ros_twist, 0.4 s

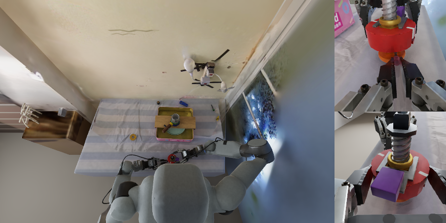R 240 5 43, -20 92 -32, 98 21 0, 68. L 226 48 18, 19 -93 -31, -98 -20 0, 7. Camera 36 25 1293, 43 1 -90, 0 -100 -1

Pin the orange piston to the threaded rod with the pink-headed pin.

right_twist: {linear: {x: -0.001, y: -0.001, z: 0.000}, angular: {x: 0.00, y: 0.00, z: 0.00}}
right_gripper: {position: 0.053}
left_twist: {linear: {x: 0.007, y: -0.013, z: 0.000}, angular: {x: 0.00, y: 0.00, z: 0.00}}
left_gripper: {position: 0.000}
